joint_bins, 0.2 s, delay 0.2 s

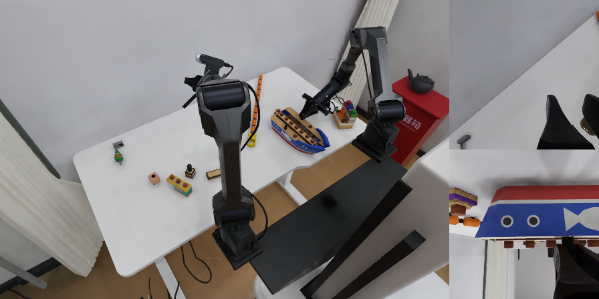R joints -30 145 -64 57 66 10, 293 -294 77, 4 85 -52, -100 4 0, 12. L joints -23 98 -61 47 3 -25, 441 105 321, 73 -32 -61, -58 -76 -29, 32. Camera -257 508 932, 53 -37 -77, -57 -82 0

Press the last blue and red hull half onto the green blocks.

128 128 129 128 128 128 0 128 128 128 128 128 128 66
